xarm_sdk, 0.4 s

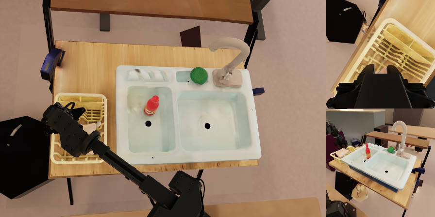R 318 321 80, 19 0 -98, 51 -85 10, 19. Camera 158 244 775, 25 -22 -94, -10 -97 20
arm.set_servo_cartesian([317.6, 321.4, 80.2, 173.9, -9.4, 32.0])
arm.set_gripper_position(307)

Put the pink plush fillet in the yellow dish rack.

arm.set_servo_cartesian([319.1, 319.3, 65.1, 173.7, -8.8, 31.9])
arm.set_gripper_position(216)
